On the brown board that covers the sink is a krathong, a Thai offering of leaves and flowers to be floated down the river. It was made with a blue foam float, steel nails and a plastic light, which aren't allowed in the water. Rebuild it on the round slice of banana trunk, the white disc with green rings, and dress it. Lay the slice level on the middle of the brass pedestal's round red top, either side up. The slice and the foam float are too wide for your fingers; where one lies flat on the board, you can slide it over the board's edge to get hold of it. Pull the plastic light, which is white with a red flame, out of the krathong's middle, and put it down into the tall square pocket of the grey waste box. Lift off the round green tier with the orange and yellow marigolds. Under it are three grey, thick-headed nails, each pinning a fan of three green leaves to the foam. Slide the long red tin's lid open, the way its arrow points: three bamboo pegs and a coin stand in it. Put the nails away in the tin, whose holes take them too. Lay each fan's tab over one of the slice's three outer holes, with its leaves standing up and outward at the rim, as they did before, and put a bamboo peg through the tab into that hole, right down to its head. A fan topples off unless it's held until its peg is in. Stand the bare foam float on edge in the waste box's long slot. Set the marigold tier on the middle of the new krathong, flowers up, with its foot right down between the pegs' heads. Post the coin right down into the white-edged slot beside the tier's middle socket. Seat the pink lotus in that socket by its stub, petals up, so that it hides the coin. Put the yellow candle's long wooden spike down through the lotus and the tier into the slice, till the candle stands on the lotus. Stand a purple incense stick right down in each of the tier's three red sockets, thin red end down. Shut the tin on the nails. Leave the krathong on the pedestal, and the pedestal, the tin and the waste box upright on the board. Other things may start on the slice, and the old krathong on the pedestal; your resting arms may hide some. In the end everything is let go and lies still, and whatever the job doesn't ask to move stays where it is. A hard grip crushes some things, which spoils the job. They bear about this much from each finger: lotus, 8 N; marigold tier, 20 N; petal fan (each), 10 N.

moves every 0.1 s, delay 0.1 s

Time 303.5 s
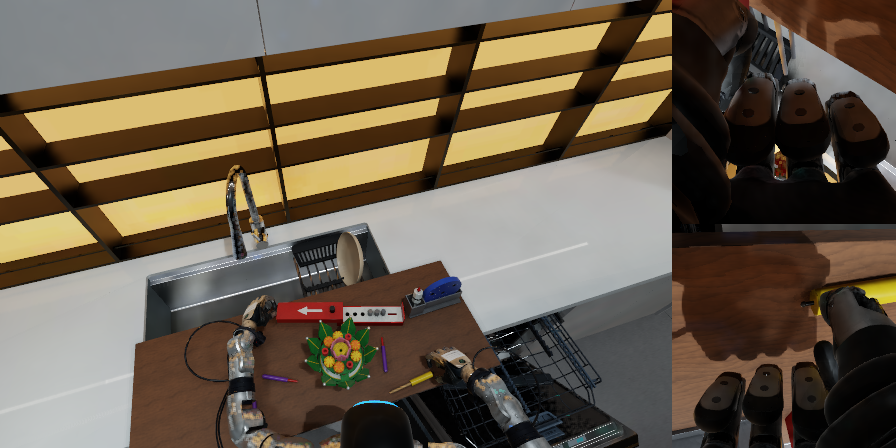C551 R562744317456588482536499407026e597704254 L453744360568569523476492597000e445726282

L534504499496510495500
L535503499497511495500
L536503500497511495500
L536503499496511494500
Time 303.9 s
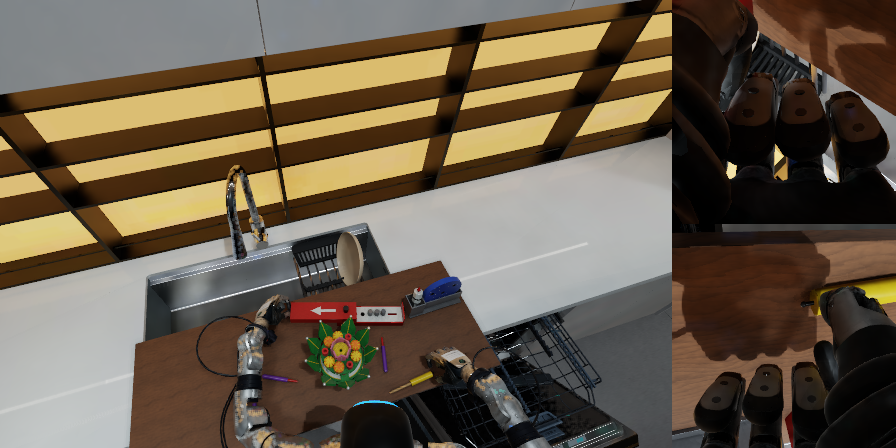C551 R562744317456588482536499407026e597704254 L464744360574566513486495599000e447727283

L536503499496512494500
L535504499496511495500
L535505499496512495500
L536504499495512495500
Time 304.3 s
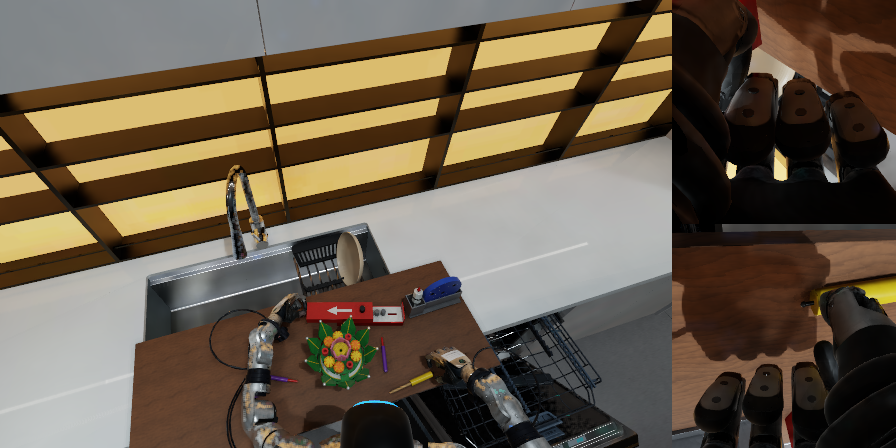C551 R562744317456588482536499407026e597704254 L477744360579561501500499600000e451727287

L535505499495511495500
L531505499495510496500
L523504498496508497500
L519504498497506498500
